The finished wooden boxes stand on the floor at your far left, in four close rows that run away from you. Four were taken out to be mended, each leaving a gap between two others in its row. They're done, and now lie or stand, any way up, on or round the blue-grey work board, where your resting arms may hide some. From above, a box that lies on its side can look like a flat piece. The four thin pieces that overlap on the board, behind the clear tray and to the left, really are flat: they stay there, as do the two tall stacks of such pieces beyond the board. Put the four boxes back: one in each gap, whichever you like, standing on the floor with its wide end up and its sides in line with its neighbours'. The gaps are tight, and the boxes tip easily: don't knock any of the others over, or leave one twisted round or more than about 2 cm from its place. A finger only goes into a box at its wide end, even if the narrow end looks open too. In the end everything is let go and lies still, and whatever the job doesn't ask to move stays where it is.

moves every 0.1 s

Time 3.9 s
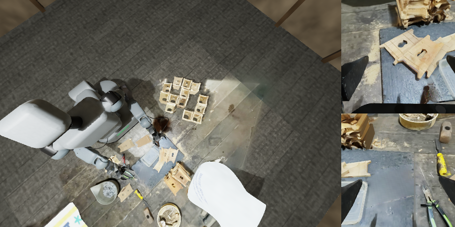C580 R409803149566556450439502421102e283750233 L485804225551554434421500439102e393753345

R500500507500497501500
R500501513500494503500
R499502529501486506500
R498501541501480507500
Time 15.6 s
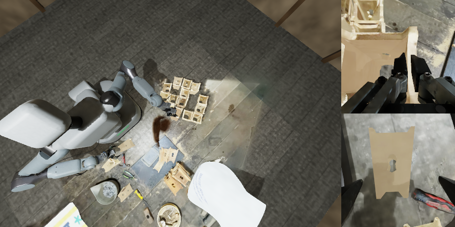C580 R365823206536591523553501415101e267703176 L519780293562573472469490405007e412717379

R472526502498502508500 L531502539515491495494
R490535504499502504500 L520503528510493497494
R501542504498501503500 L513501516505496498494e519483505
R504534503 L506500506e520475508
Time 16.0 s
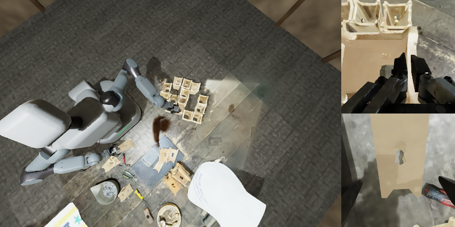C580 R363835209532592521552502414101e267712180 L527781303567573486477502403007e419712380

R502524500 L503500504
R498513496
R497506497 L502498501e506494501
R497503496 L501498500e505494501
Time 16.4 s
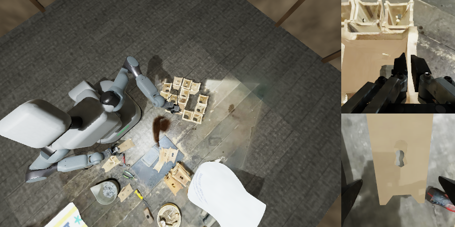C580 R364839209531593521551502414101e269717182 L527782303567573487477503403007e422708382

R496503497 L501499501
R496503497
R496503497 L501498500
R496503497 L501498500
R496502497 L501498499
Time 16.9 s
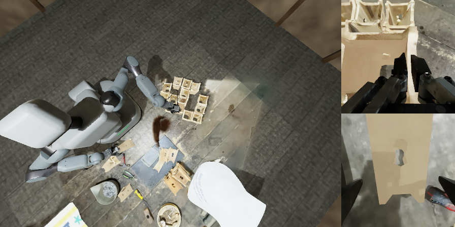C580 R364839209531593521551502414101e269717182 L527782304567573487478503403007e422708382

R498501498
R498501499
R498501499
R498501499
R498501499
R498501499
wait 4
R502504501 L500507501
R505508502 L500514501
